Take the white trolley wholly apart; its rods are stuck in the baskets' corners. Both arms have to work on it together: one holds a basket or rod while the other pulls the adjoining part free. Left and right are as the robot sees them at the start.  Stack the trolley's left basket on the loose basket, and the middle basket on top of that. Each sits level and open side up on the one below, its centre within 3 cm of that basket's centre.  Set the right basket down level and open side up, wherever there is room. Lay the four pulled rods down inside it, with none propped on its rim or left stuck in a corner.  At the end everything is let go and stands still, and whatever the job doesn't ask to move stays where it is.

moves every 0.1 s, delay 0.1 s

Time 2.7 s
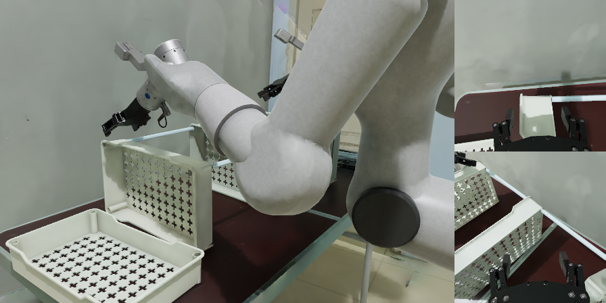C515 R520535528415551490488500599071e634524483 L434547469439558554567500575071e513533369

R441511479507489501500e464507524
R442509477509488501500e463504524
R444508476510488500500e463501524
R447507476512489500500e463498523
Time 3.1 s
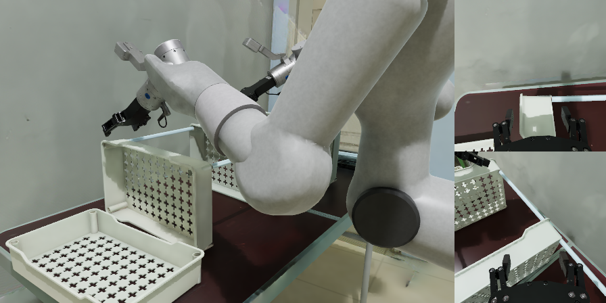C515 R497541518417553482472489595071e620527492 L434547469439558554567500575071e513533369

R451506477514489500500e465495522
R456506478514489499500e466492522
R460506482515489499500e467490521
R464505486516490499500e470488519
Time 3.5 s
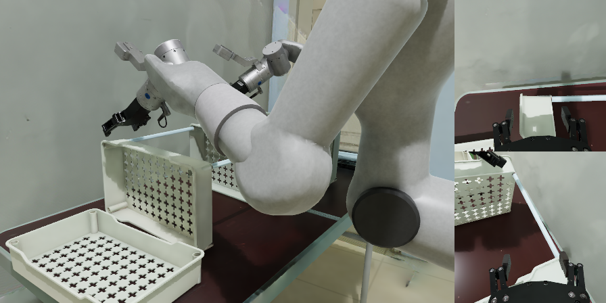C515 R479546508421558479457472586071e607525501 L434547469439558554567500575071e513533369

R469505489516491499500e473487518
R473504493515492499500e476486516
R478505497515493499500e479486514
R481504499514493500500e482486512
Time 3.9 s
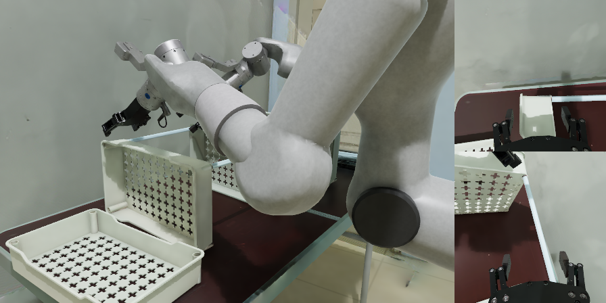C515 R466550503425564484445454570071e595520508 L434547469439558554567500575071e513533369

R484503501512494500500e485487511
R488502504511496499500e487488509
R491501504509497499500e490490507
R493501503507498500500e493493505
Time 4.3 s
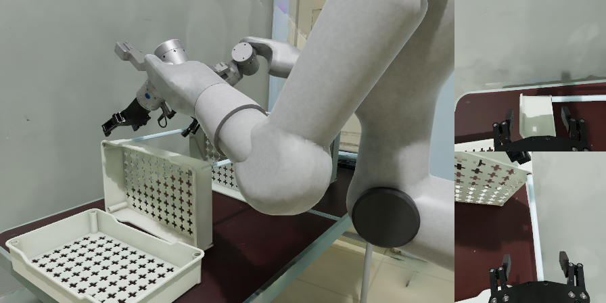C515 R461552503427567488441446560071e590516511 L434547469439558554567500575071e513533369

R496500503504498500500e496496503
R499500502e499498501
R499500502
hold
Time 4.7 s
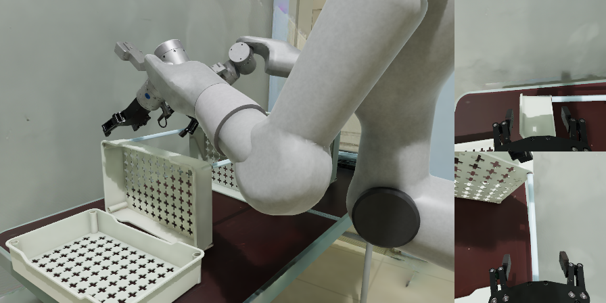C515 R460552504427567489439443556071e588514512 L434547469439558554567500575071e513533369

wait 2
R496508504e497501499
R489522511e491502497
R488526511e489502497
R493514505e494501498
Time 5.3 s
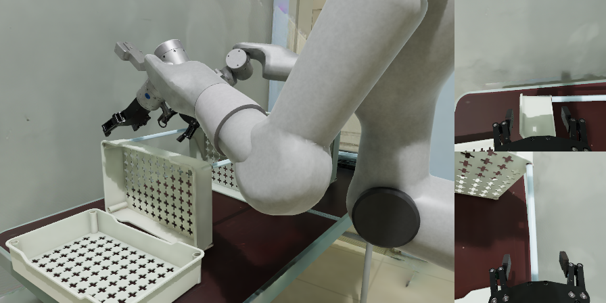C515 R457557507427568490439443555071e587515512 L434547469439558554567500575071e513533369

R497502500
R499499498
R499500498
R499499498
hold
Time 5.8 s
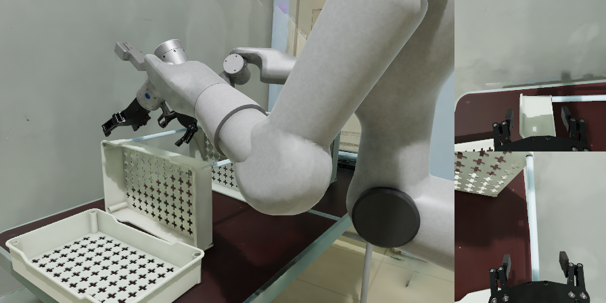C515 R456559508427568490439443555071e585515511 L434547469439558554567500575071e513533369

hold
hold
L497511503e499500500
L491531509e496498500
L491537509e495497499
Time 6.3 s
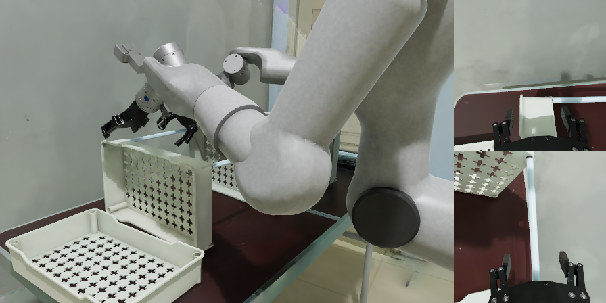C515 R456559508427568490439443556071e585515511 L433550470439557555566499575071e513533369

L495521502e497499498
L498505499
hold
hold
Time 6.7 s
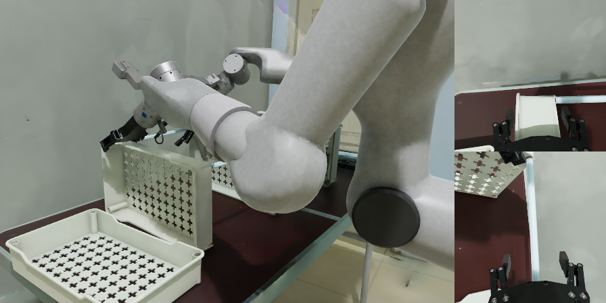C515 R456559508427568490439443556071e585515511 L431557471439558554567500575071e512532369

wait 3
R500501500500500500460 L500501500500501500460
R500501500500500500460 L500501500500501500460
R500501500500500500460 L499501500500500500460
R500501500500501500460 L500501500500500500460
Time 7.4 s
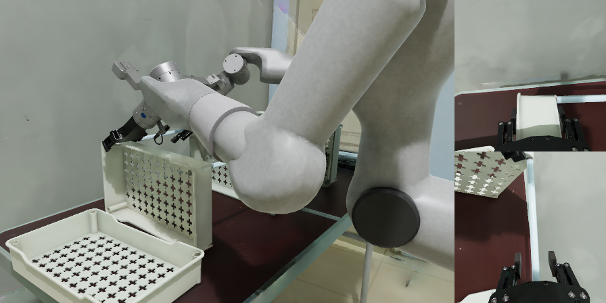C515 R456559508427568490439443556028e585515511 L431557472439558555567500574057e511532369

R500501501500501500472 L500501500500500500460
R500501500500500500489 L500501500500500500460
R500501500501500500490
R500501500501500500490
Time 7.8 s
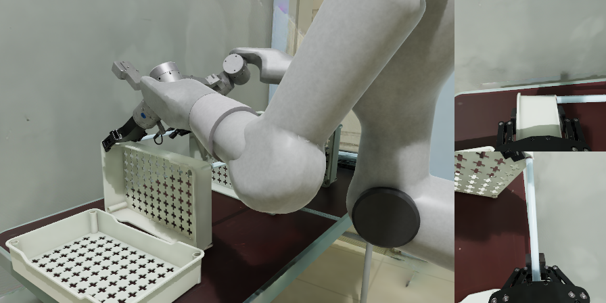C515 R456559508427567490440443556010e585515511 L431557472439558555567500574057e511532369

R500500500500500500490
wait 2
R500500503 L500500503
R500500505 L500500505
R500500506 L500500507
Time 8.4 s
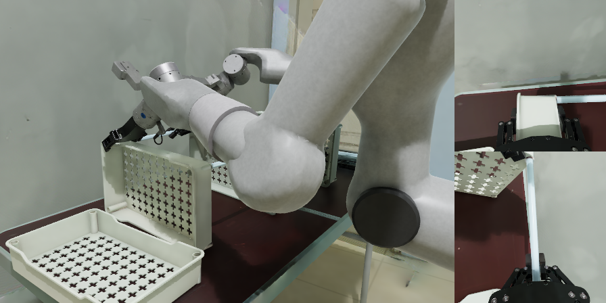C515 R456559509427567490440443556010e585515511 L431557472439558555567500574057e511532369

R500500507 L500500507
R500500506 L500500506e492495500
R500500505 L501500505e491495499
R500500505 L500500505
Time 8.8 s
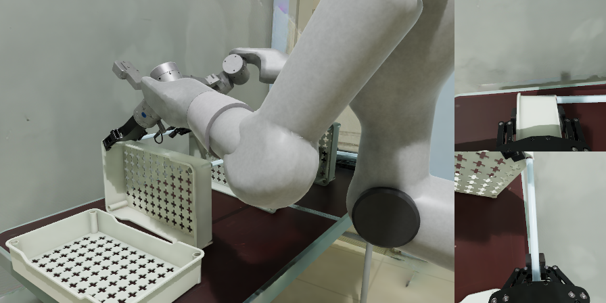C515 R455559510427567490440443556010e585515511 L430557474439558555567500575057e510531370

R500500505 L500500505
R500500504 L501500504
R501500504 L501500504
R501500504 L501500504e493496499
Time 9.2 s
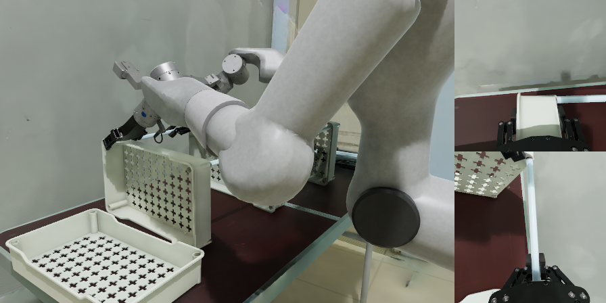C515 R455559512427567490440443556010e584514511 L430557475439558555567500574057e508530371

R501500505 L501500504e492495499
R500500504 L500500504
R500500504 L500500504
R500500504 L501500504
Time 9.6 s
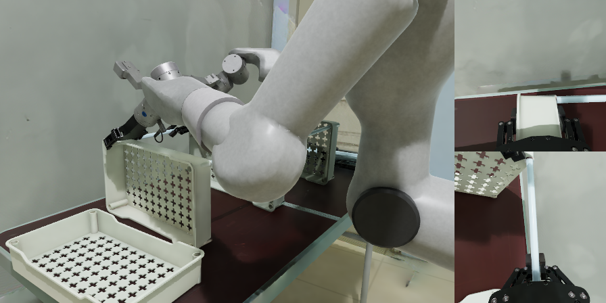C515 R455559513427567490440443556010e584514512 L430557477439558555567500574057e506529371

R500500504 L501500504
R500500504 L501500504e494496500
R500500504 L501500504e492495499
R501500503 L501500503
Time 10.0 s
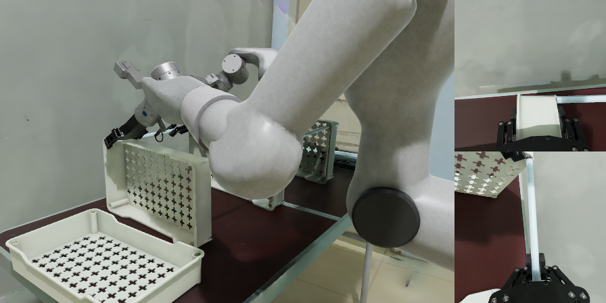C515 R455559514427567490440443556010e584514512 L430557478439558555567500574057e505528371

hold
hold
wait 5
L496500494500497500490e502501500
L488499482500491500490e505504499
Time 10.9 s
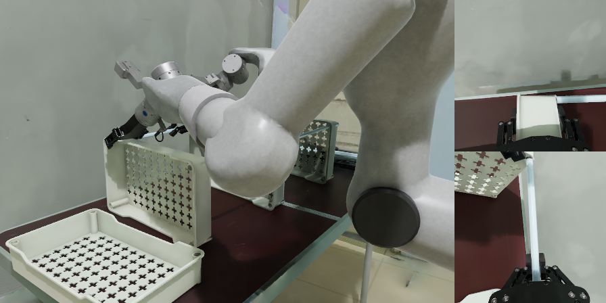C515 R455559515427567490440443556010e584514512 L430557478439558554566500575057e505527371

L484499477500489500490e506505498
L489499485500494500490e503503499
L497499496
L498499498
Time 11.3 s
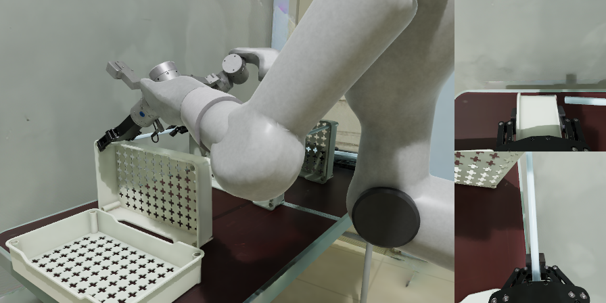C515 R455559515427567490440443556010e584514512 L426557473435558549559500580057e506528371

L498499498
L498499498
L498499498
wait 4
R500500499500500500522 L500499500500500500514
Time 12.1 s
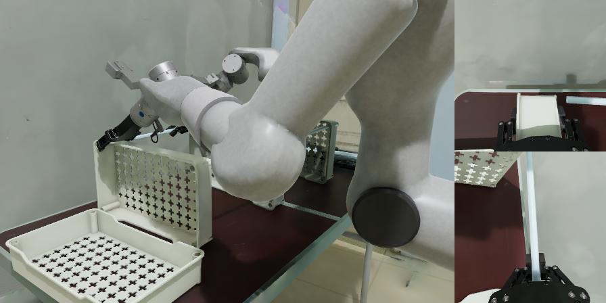C515 R455559515427567490440443556010e584514512 L426557472434558548559500581057e506529371

R500499499500500500522 L500498500500500500514
R502494497500500500518 L500492500500500500512
R504489496 L500486501
R505487496 L500482502
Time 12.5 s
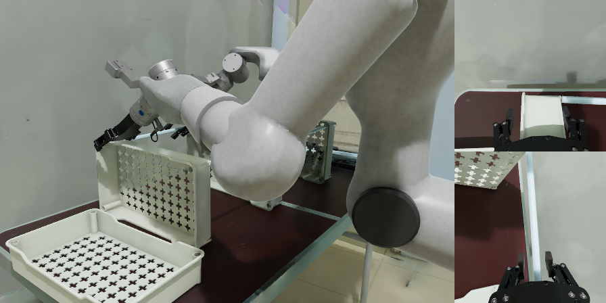C515 R456557514427568490440443556031e585513512 L426555472434559548559500581070e505528371

R505487496 L500482503e491494499
R504487496 L500482503e490493498
R504487496 L499482501
R505487496 L501484502
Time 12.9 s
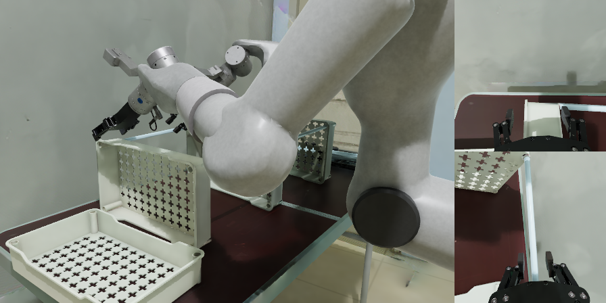C515 R458553512427568490440443556031e587512513 L426549472434558548559500581070e503527371

R503492498 L501490501
R501497500 L501495502
L502498502
L501499502
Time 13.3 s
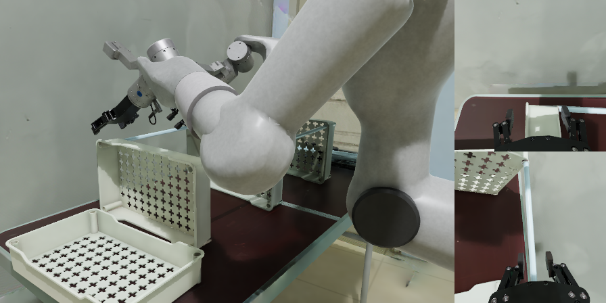C515 R459551511427568490440443556031e587512514 L426546472434558548559500581070e503526371

L501499502
L502499502
L502499502
L501499502
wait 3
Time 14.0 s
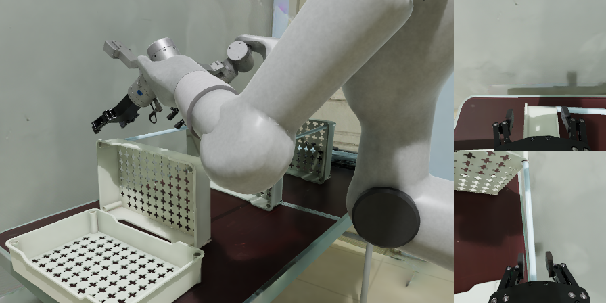C515 R459551511427568490440443556031e588512514 L426546472434558548559500581070e503526371

hold
L504501498e503503498
L512502492e507508491
L523501484500501501500e513514482
L532501477499503501500e519517474
L537500472499503501500e523518470
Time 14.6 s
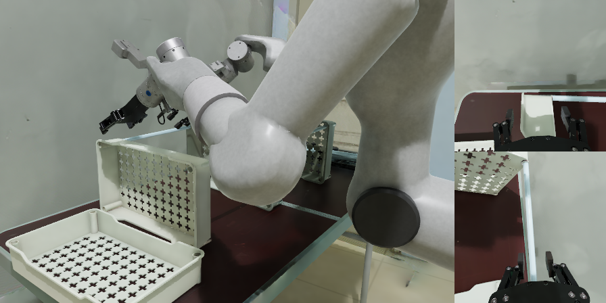C515 R459551511427568490440443556031e588512514 L433546469435558550561500579070e507530367

L538497470500502501500e524516469
L536495471500502501500e523513471
L529494476499502501500e519509477
L518496484e512505485
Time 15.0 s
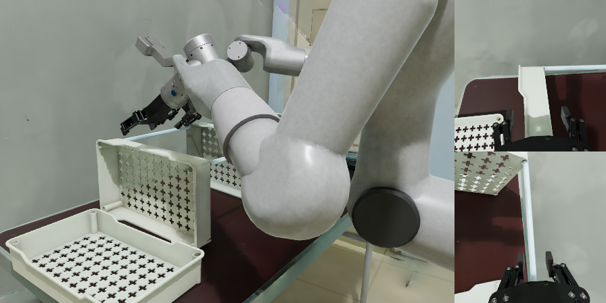C515 R459551511427568490440443556031e588512514 L450544457436557552564502577070e515536356

L507498493e505502493
L501500497
L499501498
L499501498
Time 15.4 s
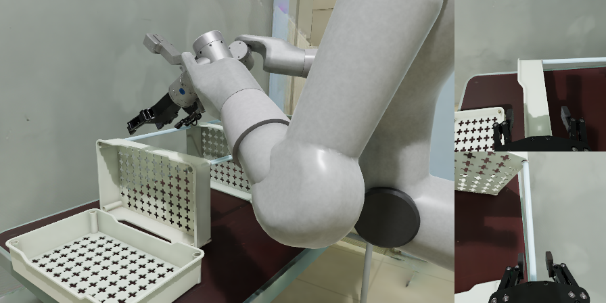C515 R459551511427568490440443556031e588512514 L452543456436557552564502577070e518537353

L499500498
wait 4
L508503495e506502495
L527508482498501498500e522507486
L548512468496501496500e539511478
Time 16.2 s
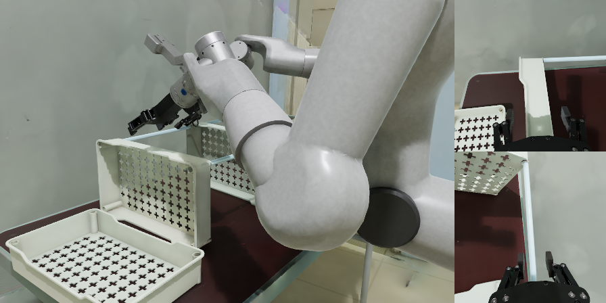C515 R459551511427568490440443556031e588512514 L456544452437558551564503576070e523538350

L556509460495500495500e549510474
L552504461496500495500e547506476
L534500472498500497500e534502483
L514500488e515500493
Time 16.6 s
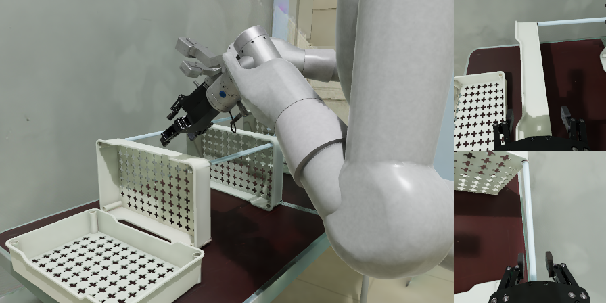C515 R459551511427568490440443556031e588512514 L475546438440564548565504576070e537541342

L503500497
hold
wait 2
R504502495499500499500e503502499
R517507480496500496500e510507496
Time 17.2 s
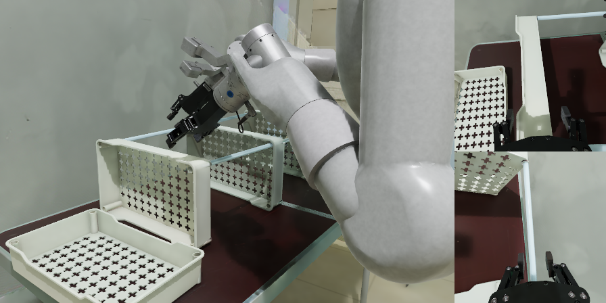C515 R459551511427568490440443556031e588512514 L476546437440564547564504576070e540541341

R534513462491500491500e519512493
R551516447487500487500e527515489
R562513438485500485500e533516487
R570508434485500485500e536514485
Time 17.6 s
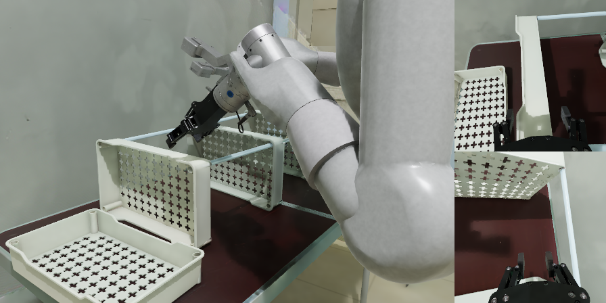C515 R478555491440577478432465565031e597517510 L476546437440565547564504576070e540541341

R571501436485500485500e537511485
R566498443487500486500e533508486
R553495456490500490500e527504489
R533496473494500494500e518502493
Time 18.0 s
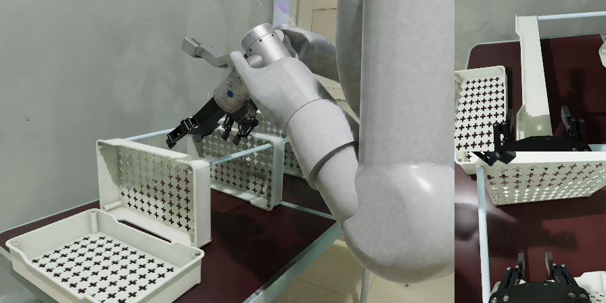C515 R504553469454581464428491569031e609520506 L476546437440565547564504576070e540541341

R514499489497500497500e507501497
R503500498
hold
hold
